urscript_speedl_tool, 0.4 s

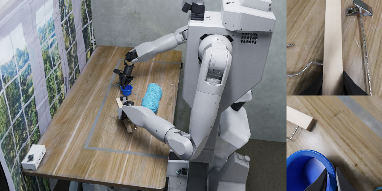R -139 1253 1937, -29 82 -49, -65 20 73, 12. L -115 1276 1645, -18 75 64, 96 0 26, 28. Camera 1294, 0 56 83, 100 0 0

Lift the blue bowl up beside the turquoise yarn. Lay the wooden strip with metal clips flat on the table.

speedl(in_tool([0.053, -0.008, -0.071, 0.01, 0.00, 0.00]), a=5) # right
rq_move(255) # right
speedl(in_tool([0.048, -0.013, -0.053, 0.00, 0.00, 0.00]), a=5) # left
rq_move(255) # left
